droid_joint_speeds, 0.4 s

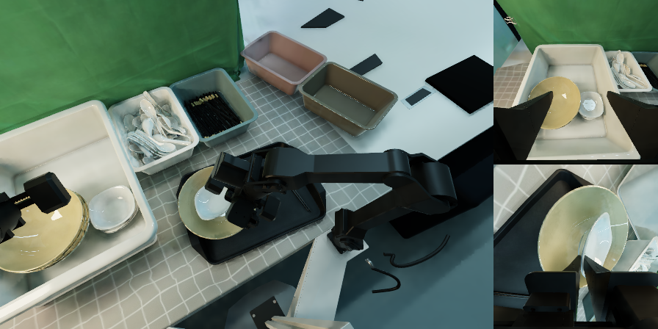R joints 50 79 59 -46 4 -82, 216 -71 123, 31 26 -91, 69 60 41, 2. L joints 1 71 82 -51 1 -1, 347 306 304, 76 -1 -65, 1 -100 2, 86. Camera -27 27 745, 44 -25 -86, -49 -87 0

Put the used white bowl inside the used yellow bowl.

[-0.01, 0.05, -0.09, 0.08, -0.02, 0.00, 1.00, 0.00, 0.00, 0.00, 0.00, 0.00, 0.00, 0.00]
